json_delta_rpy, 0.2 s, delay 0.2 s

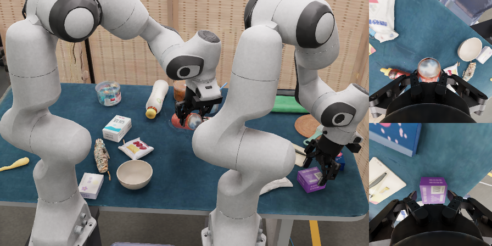R 269 -502 39, -14 29 -95, -91 -42 1, 85. L 345 -91 171, 8 15 -99, -51 86 9, 51. Camera -871 -207 1088, 79 9 -61, 11 -99 0

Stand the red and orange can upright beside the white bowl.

{"right": {"position": {"x": 0.1, "y": 0.1, "z": 0.4}}, "left": {"position": {"x": -17.4, "y": 4.2, "z": 7.2}, "rotation": {"roll": -3.7, "pitch": 7.1, "yaw": -1.5}, "grip": 0.12}}
